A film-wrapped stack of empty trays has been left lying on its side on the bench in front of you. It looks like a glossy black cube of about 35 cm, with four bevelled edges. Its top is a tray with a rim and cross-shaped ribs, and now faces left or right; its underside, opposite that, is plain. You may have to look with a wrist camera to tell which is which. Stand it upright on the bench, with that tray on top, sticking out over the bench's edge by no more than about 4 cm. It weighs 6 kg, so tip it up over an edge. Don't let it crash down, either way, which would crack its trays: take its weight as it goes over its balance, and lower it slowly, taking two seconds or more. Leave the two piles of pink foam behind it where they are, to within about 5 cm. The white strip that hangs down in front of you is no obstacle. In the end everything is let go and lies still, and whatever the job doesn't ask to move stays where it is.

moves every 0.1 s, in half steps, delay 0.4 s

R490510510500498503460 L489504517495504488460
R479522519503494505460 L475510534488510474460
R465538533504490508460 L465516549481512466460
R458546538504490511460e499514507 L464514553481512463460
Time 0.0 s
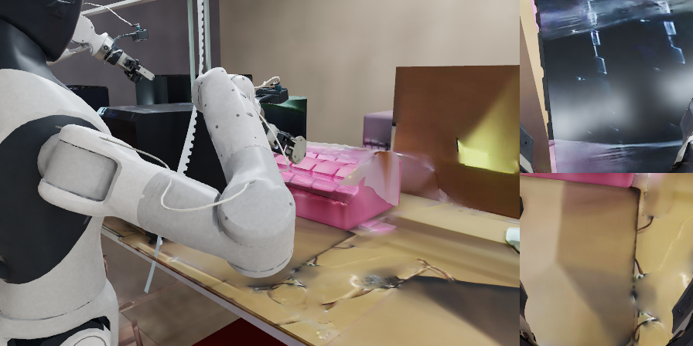C513 R513546492547558567582500443127e499550385 L414506596572557539548498413126e302504546

R445556548506486515460e499522514 L464516553479512462460
R440566554506484515460 L464514550479512462460
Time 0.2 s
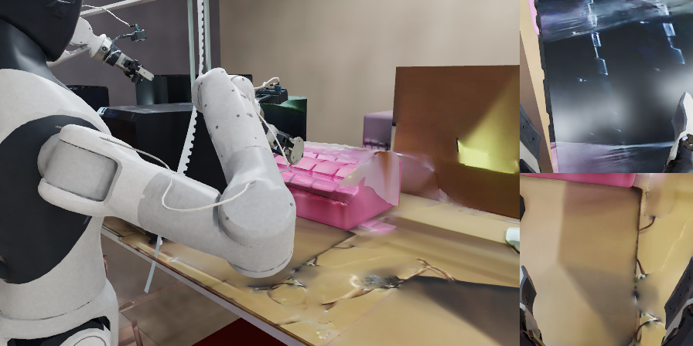C513 R513547492546558567582501443114e499550385 L413506596574556537547497412115e302507546

R432574560507482516460 L465516549479512462460
R429578561507482519461 L467520546479512462460
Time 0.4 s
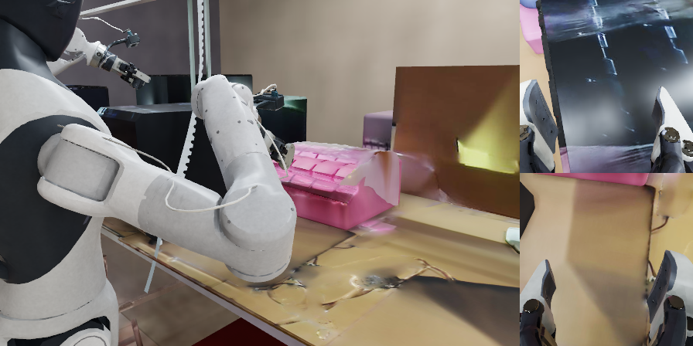C513 R508551497542558570584505446076e499553386 L409508602584547528540483410077e301522549

R427578559506482521476 L471526544479512462475
R429578561506482521494 L476530542479512462493
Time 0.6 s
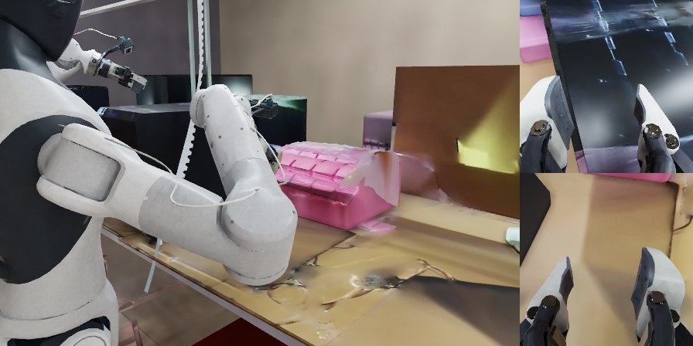C513 R503556502535557574586511450046e499555388 L405510607591537521532472410047e302532550

R431578562507482519500 L481534536479512462500
R432580560506482518500 L486538530478512464500
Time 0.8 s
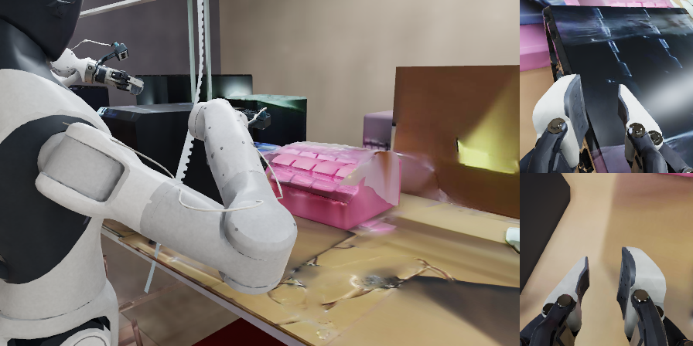C513 R497563508528556578588517457015e498560391 L402511611596525514523462410017e303539550

R434576557506484518500 L491542521478512464500
R440570554506486518500 L497546516481512463500
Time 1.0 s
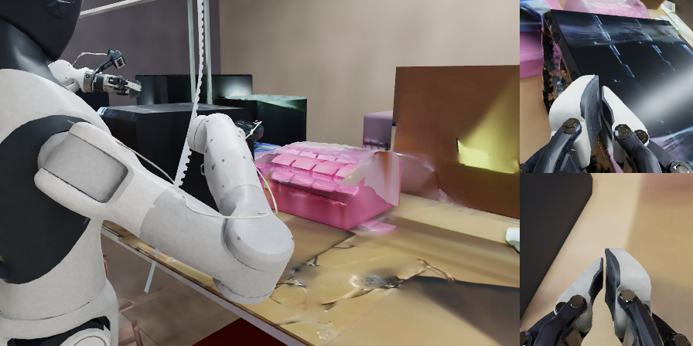C513 R489569515519555581590524463000e496566394 L399513615599512507512454412000e305544550

R447562545504488514500 L504552508481512463500
R455554538503488513500 L507552504479514462500
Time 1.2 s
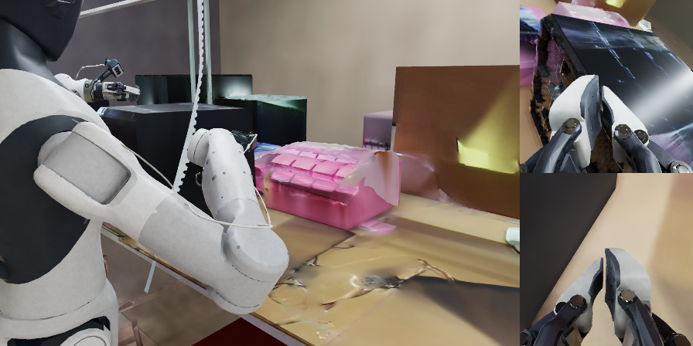C513 R483576521510553584590531470000e494572397 L397516618600499502501446416000e308549550

R469540529502492510500 L510550500481512466500
R478530521502496507500 L510546500483510470500
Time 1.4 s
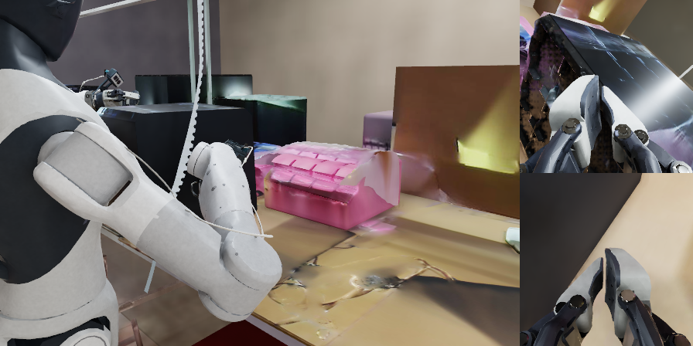C513 R478582526504551586590535475000e492576400 L397519620599489499493442419000e311553550

R485516511 L506526499490506484500
R495510503 L504510501
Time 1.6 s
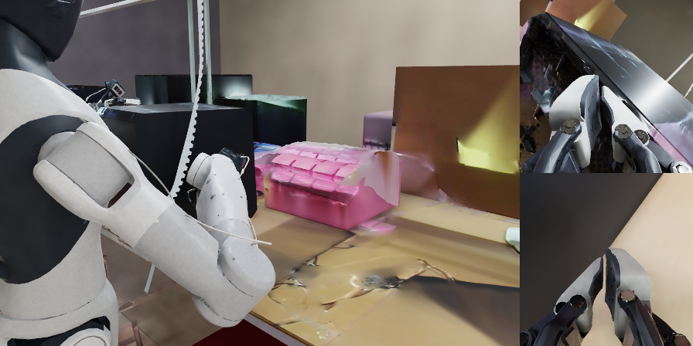C513 R472587531497549587589540480000e489580403 L397524620597475496481439423000e315559550

hold
hold
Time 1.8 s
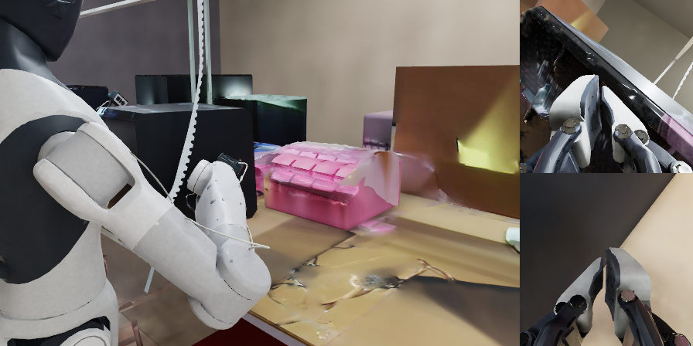C513 R469591534492548587588544483000e487583405 L397529620593463493470437429000e320564549

hold
hold
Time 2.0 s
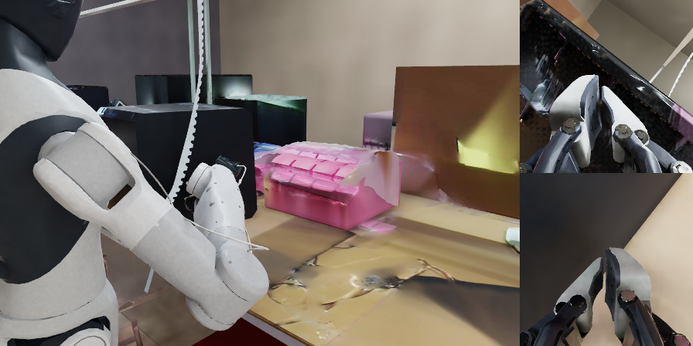C513 R467593536491547588588545485000e486584406 L398533620590456492463436432000e324567549

R489504514 L510498488
R477508528 L520498473
R473506532 L522504467
R479504529 L520504470
R485500518 L514502480
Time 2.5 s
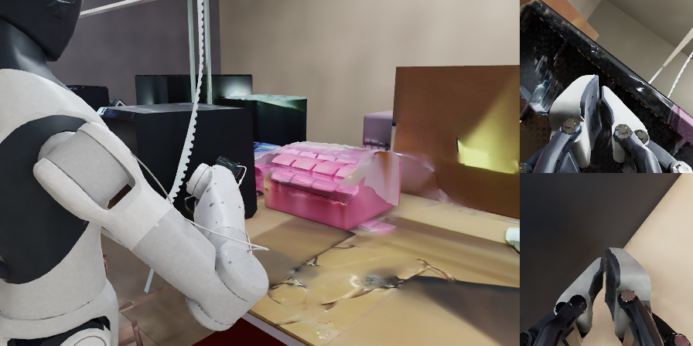C513 R467594536491548587588545484000e486584406 L399532620590456493463436432000e323567548

R487498510 L509500486
R489496504 L506498487
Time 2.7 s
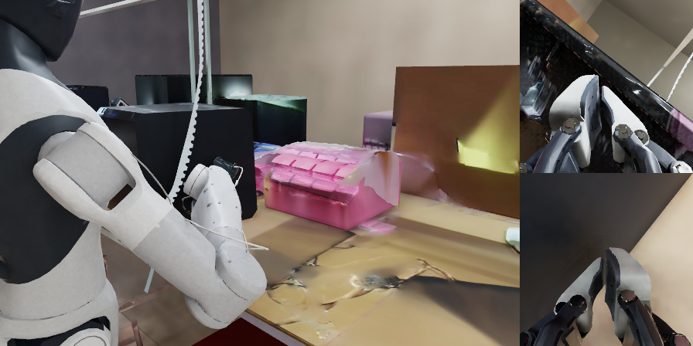C513 R465594538491548587588545484000e486585408 L400531618590456493463437432000e323568547

R487494503 L508494484e508514491
R486492504 L508494484e512516492
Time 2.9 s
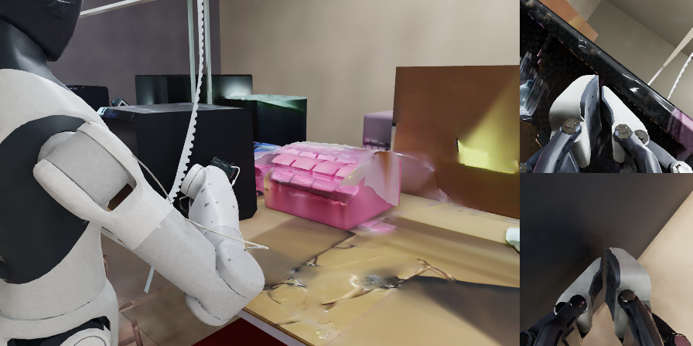C513 R462595541491548587588545485000e485586412 L403532615590456493463436432000e321570545

R485490503 L507494485
R483490504 L507494485
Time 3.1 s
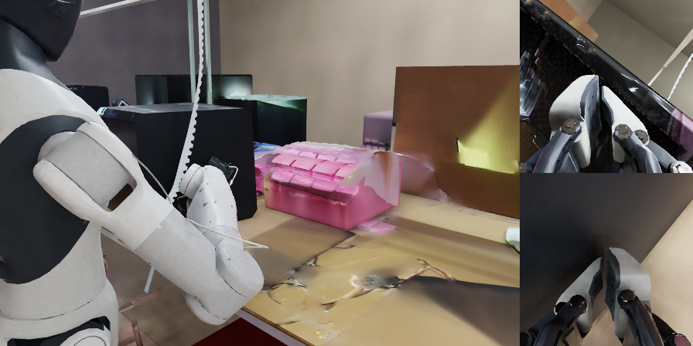C513 R461595542491548587588545484000e484586413 L403531614590456493464436432000e321571544

R482488506 L510494482
R481488505 L511492481
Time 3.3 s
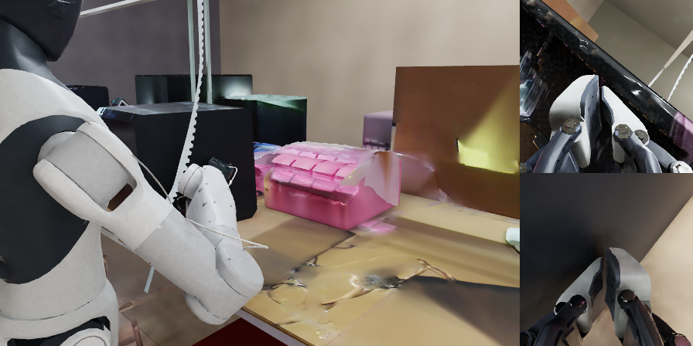C513 R461596542492549587588545483000e484586413 L403531613590456494464436432000e321572544

R481488505 L512490479
R479488506502494501500 L512490476506504499500
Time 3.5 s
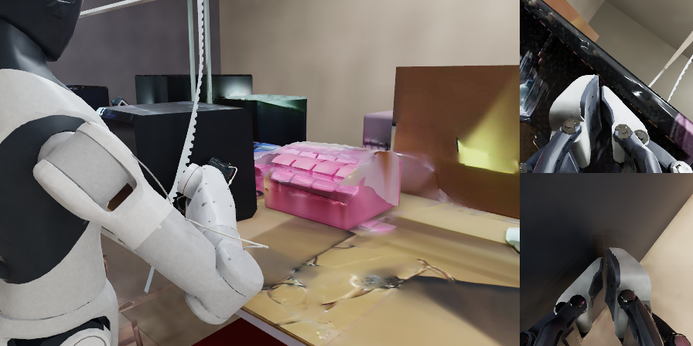C513 R461596542492549587588545483000e484586413 L403531613590456494464436432000e322572543

R478488505502494501500 L513488475506506499500e511510496
R478488505504494501500 L515486473504506498500e513510497
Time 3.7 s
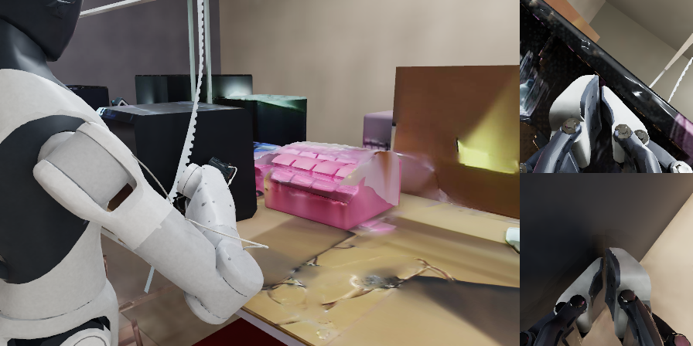C513 R461596542493549587588545482000e484586413 L403531613590456495465435433000e322573543

R478488505504496501500 L516486472506506499500
R478488505504496501500 L517484470506506499500
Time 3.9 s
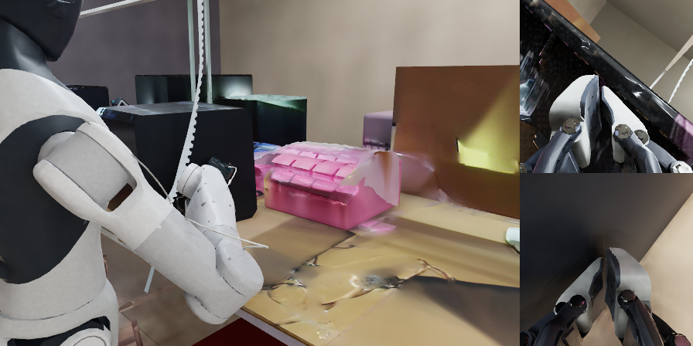C513 R461596542493549587588544482000e484586414 L403531613590457496465435432000e322573542

R478488505504494501500 L516486472506506499500
R478488505505494504500 L516486469507508501500
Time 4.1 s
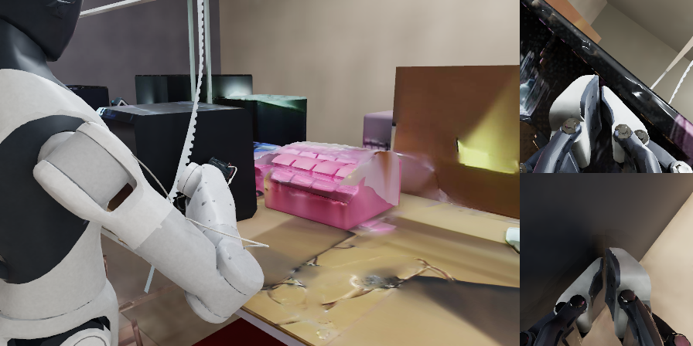C513 R461596542493550586588544482000e484586414 L403531613590456497466435433000e322574542

R478488505506494505500 L517484467509508502500
R481488505507494504500 L519478464509508502500
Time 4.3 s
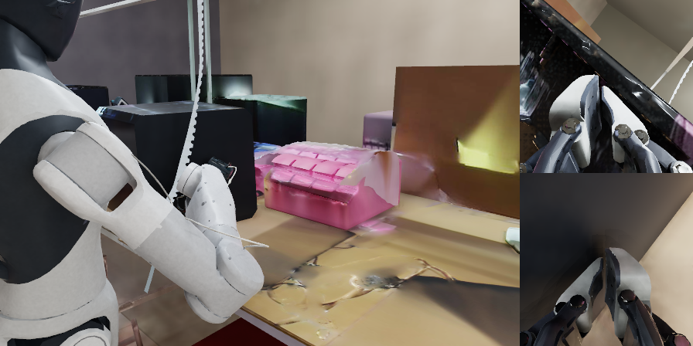C513 R461596542493550587588544482000e484586414 L403530613590456497466435433000e322574542

R481486505507494504500 L522474461510508503500
R482486503509496505500 L524472458512506502500
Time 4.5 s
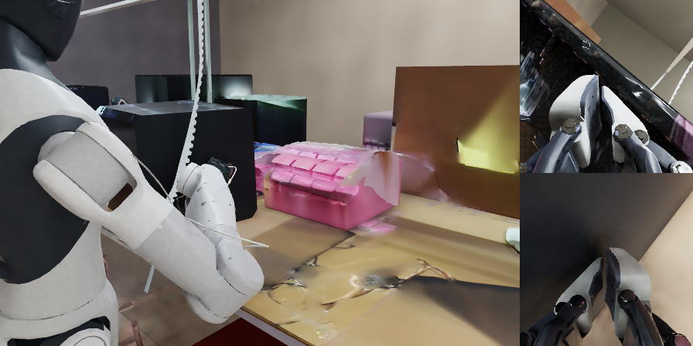C513 R462596542493550587588544482000e484586413 L404530613590456497466435432000e322574542

R482486503511496506500 L523470457512506502500
R482486503511494506500 L524470455512508505500
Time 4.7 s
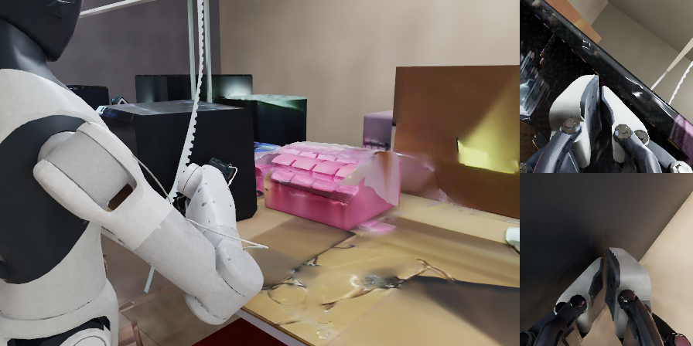C513 R462596542493549587588545482000e484586413 L404529612590457496466435432000e322574542

R483486502509494508500 L527470452512508505500
R483486502509494508500 L529466449512508505500
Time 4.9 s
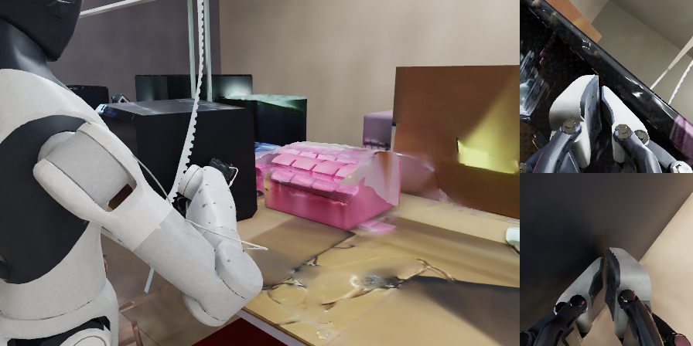C513 R462596541492548587587545483000e484586412 L405528611591458496467435432000e322573542

R484486500511496506500 L529466449513508506500
R484486500512496507500 L528470450513506506500
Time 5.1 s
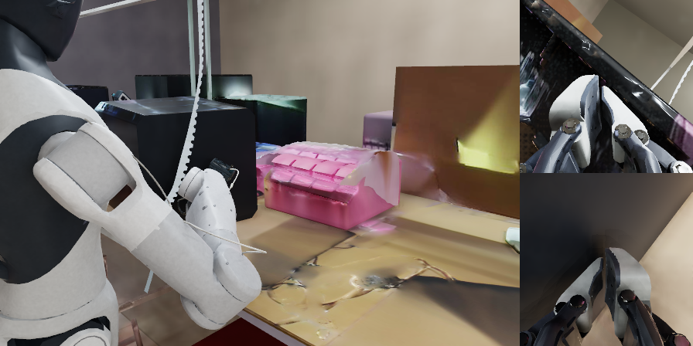C513 R462596541492545589587547484000e483587411 L406526610591459495468436430000e321573542

R484486500512496507500 L529472449512506505500
R484486500511496506500 L529472449512508505500
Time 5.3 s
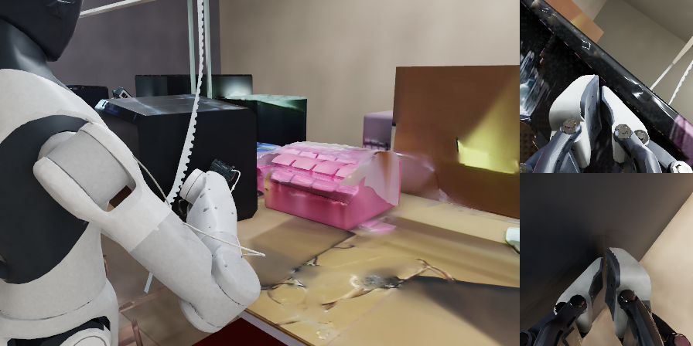C513 R462596541490544589586549485000e483588409 L407523608592461494469437429000e321572542

R484486500511494506500 L528476450513508506500
R484486500511494506500 L529476449513508506500
